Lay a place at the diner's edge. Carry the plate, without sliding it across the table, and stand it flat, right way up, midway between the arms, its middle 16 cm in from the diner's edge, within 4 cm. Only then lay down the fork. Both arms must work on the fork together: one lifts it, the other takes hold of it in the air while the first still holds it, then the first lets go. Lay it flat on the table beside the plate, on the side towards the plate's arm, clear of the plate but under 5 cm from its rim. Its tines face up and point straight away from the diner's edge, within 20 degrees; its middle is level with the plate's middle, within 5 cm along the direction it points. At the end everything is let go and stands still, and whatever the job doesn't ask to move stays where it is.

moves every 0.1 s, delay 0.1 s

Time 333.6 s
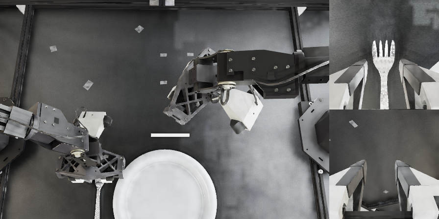C573 R509655309473595517449501414031 L461696264501597474600499499036

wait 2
L501496500
L501491501
L502480502
L504469503
L506458505
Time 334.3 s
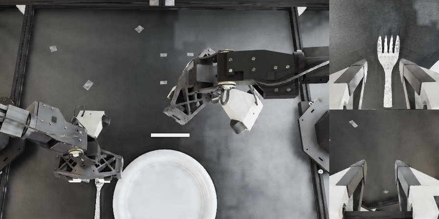C573 R509655309473595517449501414031 L459693264499597474600500499036

L506450506
L506452508
L506457507
L506471506
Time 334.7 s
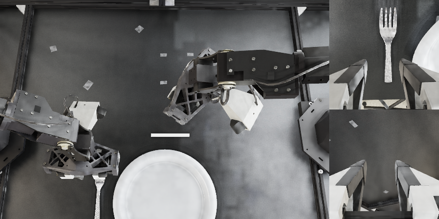C573 R509655309473595517449501414031 L459678265499597474600500498036

L506482504
L507490503
L507493503
L507494503
